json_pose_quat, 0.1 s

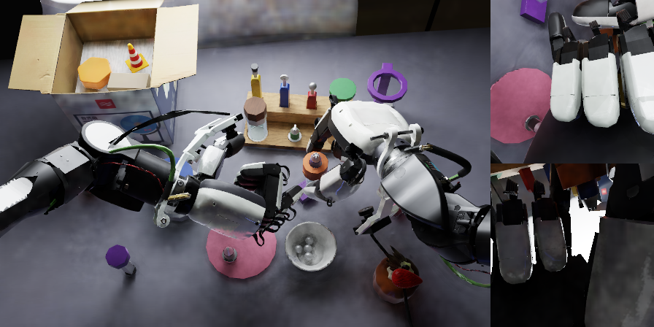R 472 -50 64, 6 88 -48, -100 6 -2, 43, tips 39 106 69, 43 38 74, 22 73 5, 37 71 -9, 48 71 -25. L 477 13 63, 53 -23 -82, -65 -73 -21, 87, tips 39 -130 73, 40 -17 78, 22 -72 11, 34 -72 -3, 47 -70 -18. Camera 136 -7 712, 47 7 -88, 1 -100 -8
{"right": {"position": [0.472, -0.050, 0.064], "rotation": [0.377, -0.591, 0.624, 0.345], "gripper": 0.043, "thumb": [0.039, 0.106, 0.069], "index": [0.043, 0.038, 0.074], "middle": [0.022, 0.073, 0.005], "ring": [0.037, 0.071, -0.009], "little": [0.048, 0.071, -0.025]}, "left": {"position": [0.477, 0.013, 0.063], "rotation": [0.004, 0.881, -0.365, 0.300], "gripper": 0.087, "thumb": [0.039, -0.130, 0.073], "index": [0.040, -0.017, 0.078], "middle": [0.022, -0.072, 0.011], "ring": [0.034, -0.072, -0.003], "little": [0.047, -0.070, -0.018]}}

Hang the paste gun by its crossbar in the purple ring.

{"right": {"position": [0.472, -0.049, 0.070], "rotation": [0.377, -0.592, 0.623, 0.346], "gripper": 0.050, "thumb": [0.039, 0.105, 0.069], "index": [0.043, 0.038, 0.075]}, "left": {"gripper": 0.092, "thumb": [0.040, -0.129, 0.073]}}
